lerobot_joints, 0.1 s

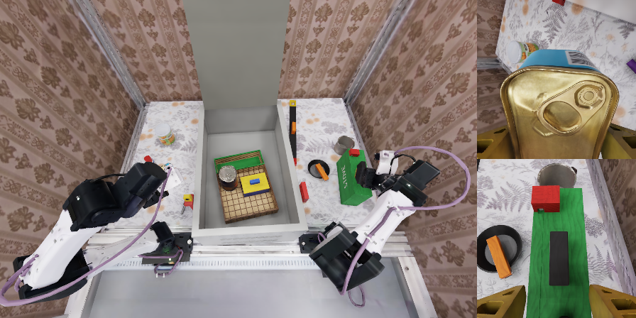R joints -53 53 47 -48 -30 -35, 214 -441 177, 70 -8 -71, -12 -99 -1, 44. L joints -54 45 74 -91 -34 23, 151 272 285, 68 5 -73, -65 -41 -64, 54. Camera -108 3 845, 50 3 -87, 0 -100 -3
{"right_j1.pos": -53.1, "right_j2.pos": 53.3, "right_j3.pos": 46.5, "right_j4.pos": -47.9, "right_j5.pos": -30.5, "right_j6.pos": -34.6, "right_grip.pos": 47, "left_j1.pos": -54.3, "left_j2.pos": 44.7, "left_j3.pos": 74.3, "left_j4.pos": -90.5, "left_j5.pos": -34.3, "left_j6.pos": 23.0, "left_grip.pos": 58}

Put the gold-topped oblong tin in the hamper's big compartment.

{"right_j1.pos": -53.1, "right_j2.pos": 53.3, "right_j3.pos": 46.5, "right_j4.pos": -47.9, "right_j5.pos": -30.5, "right_j6.pos": -34.6, "right_grip.pos": 47, "left_j1.pos": -58.9, "left_j2.pos": 47.5, "left_j3.pos": 75.6, "left_j4.pos": -88.3, "left_j5.pos": -31.1, "left_j6.pos": 28.5, "left_grip.pos": 15}
